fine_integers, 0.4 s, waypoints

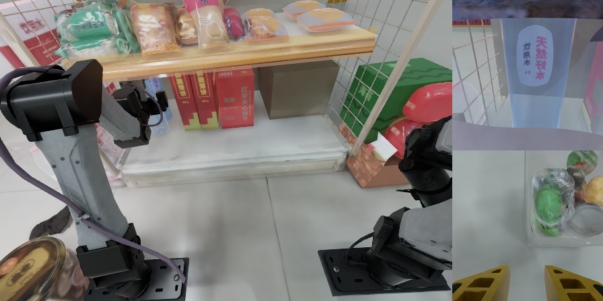R 62 -439 45, -39 -60 -70, -90 42 13, 25. L 548 328 161, 99 13 -1, 13 -99 -1, 94. Camera -94 20 481, 71 5 -70, -3 -100 -9
6178,-43855,4459,13265,-19709,3965,2517,54822,32825,16103,-21663,-1277,-21403,9375

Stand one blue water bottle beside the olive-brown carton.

6111,-43971,4573,13145,-19675,4006,2454,54835,32827,16052,-21676,-1284,-21378,9053
